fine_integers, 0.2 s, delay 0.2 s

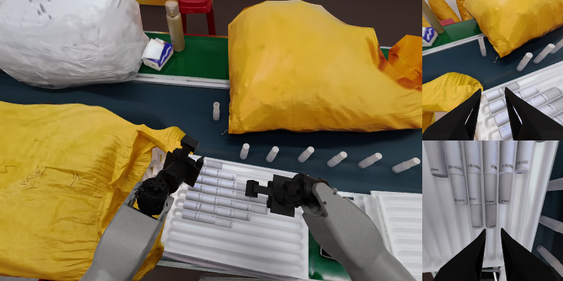R 454 -14 74, 11 18 -98, 98 -17 8, 28. L 569 215 130, 71 -38 -59, -50 -87 -4, 45. Camera 315 157 767, 43 2 -90, 1 -100 -1
45394,-1374,7350,-23308,-19861,-3135,2831,56882,21502,12974,25384,-7069,13030,4520

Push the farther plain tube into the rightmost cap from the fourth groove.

45083,-831,7265,-23273,-19766,-3162,2880,48247,30487,11622,27200,-11434,8895,4560
